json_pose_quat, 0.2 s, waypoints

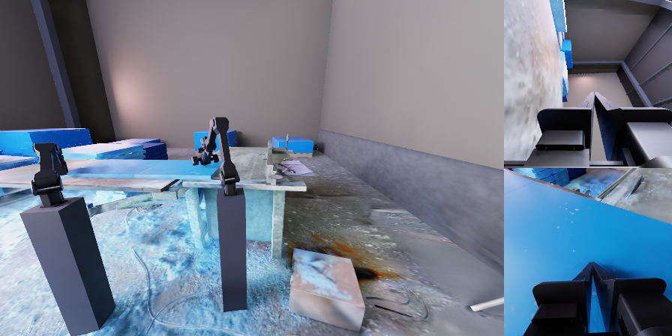R 454 -217 41, 68 28 -67, 38 -92 0, 0. L 550 794 107, 76 61 21, -16 -14 98, 0. Camera -842 -387 378, 95 -14 -28, -15 -99 0
{"right": {"position": [0.454, -0.217, 0.041], "rotation": [0.078, -0.897, -0.178, -0.398], "gripper": 0.000}, "left": {"position": [0.550, 0.794, 0.107], "rotation": [0.336, 0.274, 0.564, 0.702], "gripper": 0.000}}

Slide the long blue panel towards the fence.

{"right": {"position": [0.452, -0.223, 0.037], "rotation": [0.077, -0.899, -0.174, -0.393]}, "left": {"position": [0.556, 0.778, 0.105], "rotation": [0.348, 0.282, 0.563, 0.695]}}
